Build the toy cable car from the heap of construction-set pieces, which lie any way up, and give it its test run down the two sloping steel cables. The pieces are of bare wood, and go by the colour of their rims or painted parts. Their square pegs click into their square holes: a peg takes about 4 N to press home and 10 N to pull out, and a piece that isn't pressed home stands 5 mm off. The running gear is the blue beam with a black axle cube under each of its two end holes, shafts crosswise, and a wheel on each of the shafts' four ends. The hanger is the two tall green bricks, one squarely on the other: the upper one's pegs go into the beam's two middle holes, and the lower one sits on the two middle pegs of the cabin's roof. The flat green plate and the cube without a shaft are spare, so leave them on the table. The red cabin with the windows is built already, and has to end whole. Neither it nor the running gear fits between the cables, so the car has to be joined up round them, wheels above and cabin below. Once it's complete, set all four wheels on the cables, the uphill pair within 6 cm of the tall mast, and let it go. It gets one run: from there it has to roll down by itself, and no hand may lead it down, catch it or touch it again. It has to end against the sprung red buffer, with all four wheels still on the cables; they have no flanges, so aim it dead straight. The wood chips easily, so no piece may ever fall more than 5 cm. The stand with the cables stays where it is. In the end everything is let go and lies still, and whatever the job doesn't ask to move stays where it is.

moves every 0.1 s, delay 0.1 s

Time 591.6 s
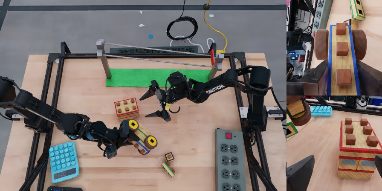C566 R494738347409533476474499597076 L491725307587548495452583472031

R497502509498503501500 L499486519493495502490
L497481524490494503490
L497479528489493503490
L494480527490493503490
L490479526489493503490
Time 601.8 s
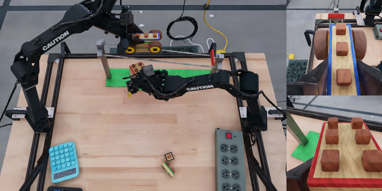C566 R492730380463558572592514537064 L498680390583555497497499400031

R498490513507516502490
R499491512508516502490
R500490511509515503490
R500488510510514503490
R500489508510513503490 L501510501500500505490
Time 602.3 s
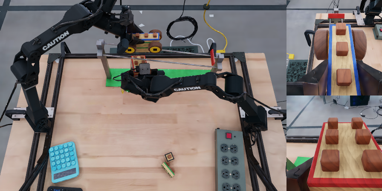C566 R491726387482546587598514513064 L498680390583555497497499400031

R500490506508511503490 L502518500501500509490
R500491505507508503490 L502518500501500510490
R500495503504504501490 L501509500501500505490
R500494501503503500490 L501506500500500504490
R500492500503503501490 L500508501500499505490
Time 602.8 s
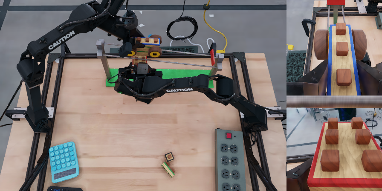C566 R491722390493535593599517501064 L498686390577564497497499400031

R501492501503503501490 L500508500501500505490
R501493501502502501490 L501507500501500504490
R501495501 L501505500501500503490
R501497501501501500490 L501503501
R500498500 L499503501500500502490
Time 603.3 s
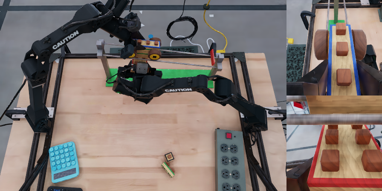C566 R491719390496532595598518498064 L499690389572570498497500400031

L499503501500500502490
L499504500500500503490
L500503500
L500502500
hold
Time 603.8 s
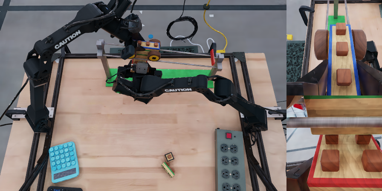C566 R491719390496532595598518498064 L498692390569572497497499400031

hold
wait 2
R500500499
R500499498
R500499498
R500498500
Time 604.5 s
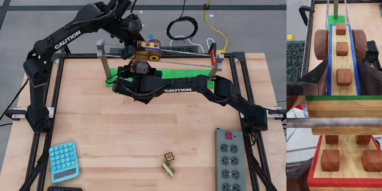C566 R491719390497531595598518498063 L498692390569572497497499400031

hold
R500499500
R501496500
R501495500
R501494500
R501494500
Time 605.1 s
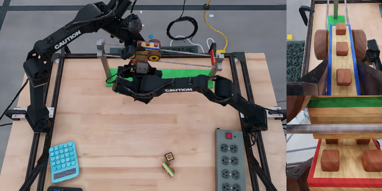C566 R491718389497531595598518498063 L498692390569572497497499400031

R501497500
R500498499
hold
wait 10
R501495501501501501490 L500503501500500501490
R502491502502502501490 L499505502500499502490
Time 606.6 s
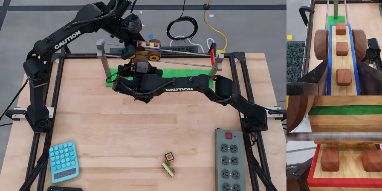C566 R492716390497531595598518498063 L498692389569572497497499400031

R502489501502502501490 L498507501500499503490
R503487502503502502490 L498509502499499503490
R503485502504502502490 L498510502499499503490
R503484502504502502490 L497512503499498504490
R503486501503501501490 L497512503499498504490
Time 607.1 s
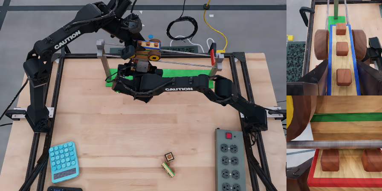C566 R492714390498529596598518496064 L498692389569572498497500400031

R502490500 L498509502499499503490
R502491501 L498510502498499503490
R501491501 L498509502498499503490
R500495500500500502490 L499507501499500502490
R499497499499500502490 L500504501499500501490
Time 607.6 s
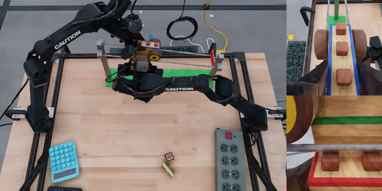C566 R492714390498529596598517497064 L498691390569572498497500400031

R499501499499500500490 L500504501499500500490
L499505501
R499501500499499500490 L499505500
R499501499 L500503500
R499503499499499500490 L501501500500500500490
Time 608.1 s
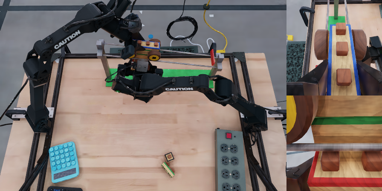C566 R492714390498530595598517497063 L498691390569572498497500400031

R499505499498499500490 L501501499
R499506500 L501500498
R498504499
R499502499
R499503499
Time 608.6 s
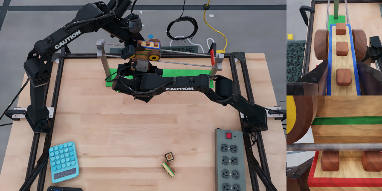C566 R492714389497531595598518497063 L498692390569573498497499400031

R499504500
R500504500
R499503499
R500503500
R500502500
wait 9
L500500500500500499514
L500499500500500499509
L500499500500501499507
hold
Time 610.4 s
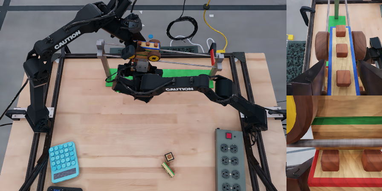C566 R492715389497531595598518497063 L498691390569572498497500400040

hold
hold
L500492500500500497500
L500482500500500494500
L492481500500500492500
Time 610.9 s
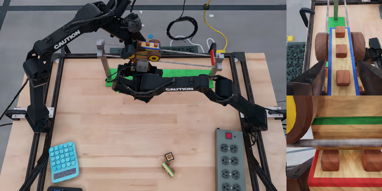C566 R492715389497531595598518497063 L498690390571570498497500400040

L485487501499500493500
L485493501499500495500
L488495500500500496491
L490497500500500497491
L492499500500501497494
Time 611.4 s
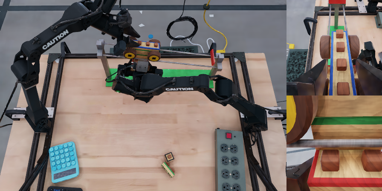C566 R492715389497531595598518497063 L492685390578563498498499400032

L492498500
L494498499500500498500
L494499500
L495499500500500498500
L495498500
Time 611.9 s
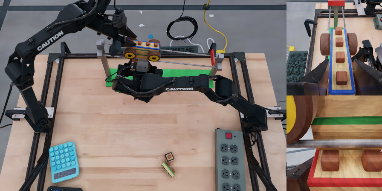C566 R492715389497531595598518497063 L490684390580560497497499400031

L496498499500501498500
L497499500
hold
hold
hold
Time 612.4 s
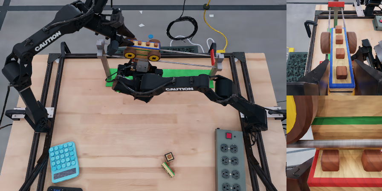C566 R492715389497531595598518497063 L488684390581559497497499400031

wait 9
L500501500
L499504500
L499506500499499501500
L499505500
L500502500499500500470
L500501501500500500470
L500500501500500500482
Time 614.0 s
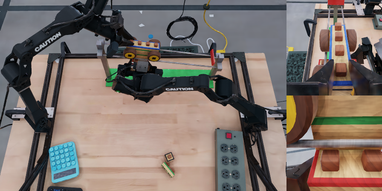C566 R492715389497531595598518497064 L488685390581559497497498400016

L500500501500500500488
L500500501500500500488
L500500501500499500488
hold
hold
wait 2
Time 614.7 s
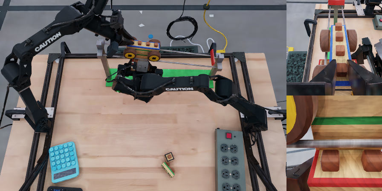C566 R492715389497531595598518497064 L488685390581559497497498400013

hold
R500500500499500500517
R499500500500500500517
R500500501500500500515
R500503500
R500503500
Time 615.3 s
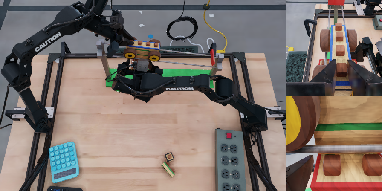C566 R492714390497531595598519497079 L488685390581559497497498400013

hold
hold
R500496486
R501492471
R501494477
